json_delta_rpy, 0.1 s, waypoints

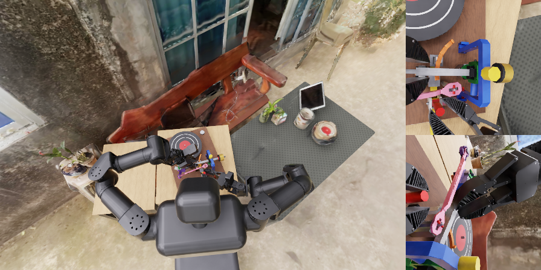R 300 -41 120, 54 82 -17, 82 -56 -10, 21. L 356 13 154, 12 -50 -86, -97 -23 -1, 21. Camera -93 -20 1300, 49 -3 -87, -9 -100 -2

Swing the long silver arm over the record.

{"right": {"position": {"x": -0.2, "y": 0.3, "z": 0.0}, "rotation": {"roll": -0.1, "pitch": 0.0, "yaw": -0.2}, "grip": 0.21}, "left": {"position": {"x": -1.9, "y": 0.0, "z": -1.4}, "rotation": {"roll": -0.2, "pitch": 0.1, "yaw": 0.4}, "grip": 0.21}}
